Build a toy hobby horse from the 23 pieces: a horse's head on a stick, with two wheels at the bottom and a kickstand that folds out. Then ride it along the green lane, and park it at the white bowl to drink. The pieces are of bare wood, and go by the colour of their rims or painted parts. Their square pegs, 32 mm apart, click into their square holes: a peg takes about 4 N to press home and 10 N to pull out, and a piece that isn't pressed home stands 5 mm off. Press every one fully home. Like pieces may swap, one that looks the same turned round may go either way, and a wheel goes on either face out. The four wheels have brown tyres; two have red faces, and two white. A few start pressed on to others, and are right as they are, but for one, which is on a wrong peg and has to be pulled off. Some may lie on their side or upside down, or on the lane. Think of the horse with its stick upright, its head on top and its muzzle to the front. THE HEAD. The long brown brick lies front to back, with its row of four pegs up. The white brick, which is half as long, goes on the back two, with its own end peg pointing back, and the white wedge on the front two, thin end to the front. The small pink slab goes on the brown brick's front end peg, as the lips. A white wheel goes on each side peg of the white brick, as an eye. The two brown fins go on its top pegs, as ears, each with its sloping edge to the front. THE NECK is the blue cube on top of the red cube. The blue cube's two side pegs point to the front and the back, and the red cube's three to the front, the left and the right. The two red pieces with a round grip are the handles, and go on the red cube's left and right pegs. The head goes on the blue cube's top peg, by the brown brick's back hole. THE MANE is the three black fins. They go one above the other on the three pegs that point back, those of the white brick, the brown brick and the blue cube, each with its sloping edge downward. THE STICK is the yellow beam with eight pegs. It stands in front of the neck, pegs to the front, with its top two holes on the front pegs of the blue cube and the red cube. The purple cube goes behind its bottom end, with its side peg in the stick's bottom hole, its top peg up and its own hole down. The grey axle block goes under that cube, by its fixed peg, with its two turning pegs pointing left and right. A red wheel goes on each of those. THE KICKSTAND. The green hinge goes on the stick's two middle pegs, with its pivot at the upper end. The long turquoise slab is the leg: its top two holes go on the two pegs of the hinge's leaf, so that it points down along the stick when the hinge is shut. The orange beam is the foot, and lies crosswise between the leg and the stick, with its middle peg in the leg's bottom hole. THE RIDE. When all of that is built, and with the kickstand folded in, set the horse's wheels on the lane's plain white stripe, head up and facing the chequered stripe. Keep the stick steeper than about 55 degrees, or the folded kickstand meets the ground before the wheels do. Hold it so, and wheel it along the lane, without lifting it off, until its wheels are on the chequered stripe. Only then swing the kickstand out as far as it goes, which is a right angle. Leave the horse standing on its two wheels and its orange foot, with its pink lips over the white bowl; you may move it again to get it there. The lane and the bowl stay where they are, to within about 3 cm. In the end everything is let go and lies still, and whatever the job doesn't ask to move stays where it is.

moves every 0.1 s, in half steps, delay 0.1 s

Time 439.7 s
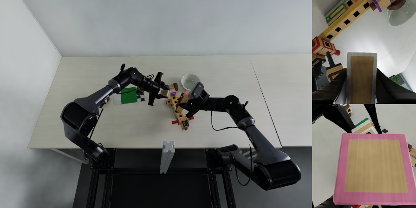C560 R531675348432563538549500587031 L515673359574567507526463589031

R507520475536460467490 L532456404463488472490
R507518483524474478490 L539476431474494484490
R506514491511488487490 L537492462487498492490
R507512495505496494490 L528500478492498496490
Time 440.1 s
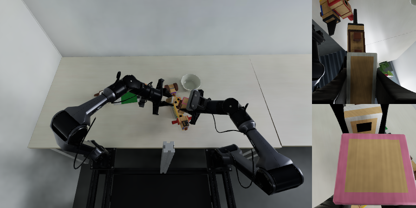C560 R531676345433565536530479593031 L520667347581558501517474595031

R505510497 L516502488
R506510498 L509504491
R506510498 L505506494
R506510498 L504506492
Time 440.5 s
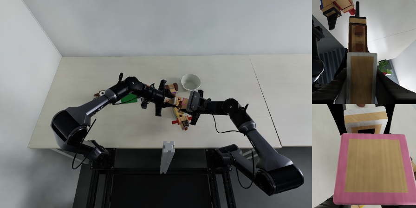C560 R532677345433565536529478593031 L522666346582557501516474595031

R504508499 L504506492
R504504502 L504506492
R502502503 L502506496
L500506497
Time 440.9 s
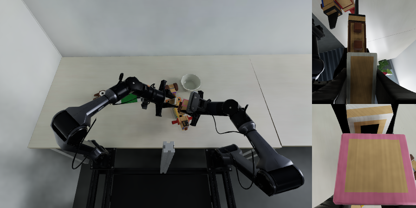C560 R532677345434566536529478593031 L522666345582557501516475596031

L500506497
L500504497
hold
hold
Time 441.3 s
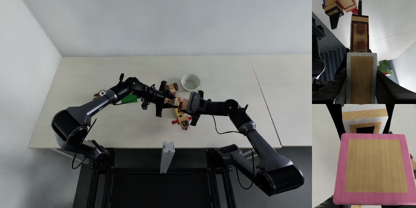C560 R532677345434566537529478593031 L522667345582557500516476596031

hold
L508502497499502498490
L515504494499502496490
L517504493
L515500494
R498498501 L512498496
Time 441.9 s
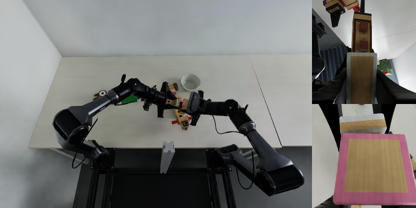C560 R532677345434566537529478593031 L525668344583556499516478596031

L509496499
R497496500 L506496498
R496496498 L508496497
R494496499 L506496501
